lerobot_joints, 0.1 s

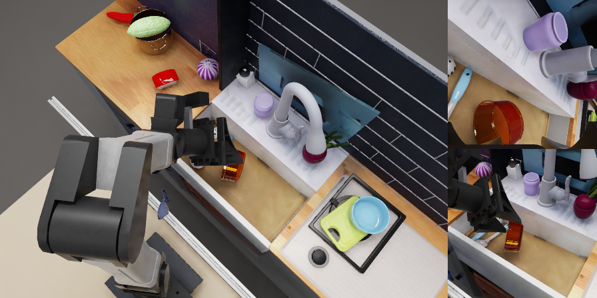R joints 37 100 36 1 44 -12, 293 63 15, 67 -36 -64, 33 -63 70, 52. Camera 113 -87 762, 24 23 -94, 69 -73 0
{"j1.pos": 36.6, "j2.pos": 99.7, "j3.pos": 35.7, "j4.pos": 0.8, "j5.pos": 44.0, "j6.pos": -12.3, "grip.pos": 70}

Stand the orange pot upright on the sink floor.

{"j1.pos": 34.1, "j2.pos": 104.5, "j3.pos": 37.3, "j4.pos": 3.8, "j5.pos": 42.0, "j6.pos": -14.9, "grip.pos": 67}
